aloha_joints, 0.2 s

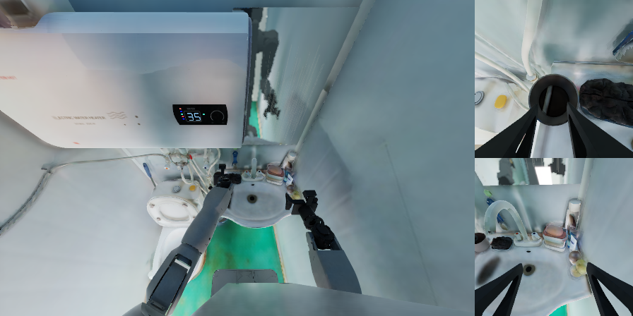R joints 30 -3 -2 125 -5 -26 1, 452 -233 401, 93 3 -36, 2 -100 -3, 89. L joints 12 11 -25 -76 30 35 -40, 668 182 232, 69 28 -67, 18 -96 -22, 41. Torso joints -170. Base. Camera 156 59 1021, 66 0 -75, 0 -100 0
[0.206, 0.187, -0.433, -1.324, 0.520, 0.605, -0.702, 0.46, 0.523, -0.059, -0.030, 2.176, -0.084, -0.451, 0.014, 0.99, -0.170, 0.000, 0.000, 0.000]

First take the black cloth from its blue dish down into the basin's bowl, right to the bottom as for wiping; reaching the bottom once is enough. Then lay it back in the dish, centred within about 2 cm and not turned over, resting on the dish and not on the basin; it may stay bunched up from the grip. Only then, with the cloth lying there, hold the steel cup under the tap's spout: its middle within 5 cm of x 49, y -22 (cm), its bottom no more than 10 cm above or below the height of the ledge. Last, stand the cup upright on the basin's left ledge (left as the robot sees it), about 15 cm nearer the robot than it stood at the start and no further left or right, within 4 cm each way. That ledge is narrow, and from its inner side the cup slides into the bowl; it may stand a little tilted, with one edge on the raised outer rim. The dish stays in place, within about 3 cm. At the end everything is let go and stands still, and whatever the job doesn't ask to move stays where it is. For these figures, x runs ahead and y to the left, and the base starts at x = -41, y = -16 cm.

[0.201, 0.187, -0.430, -1.324, 0.511, 0.595, -0.722, 0.47, 0.523, -0.059, -0.030, 2.176, -0.084, -0.451, 0.014, 0.99, -0.170, 0.000, 0.000, 0.000]
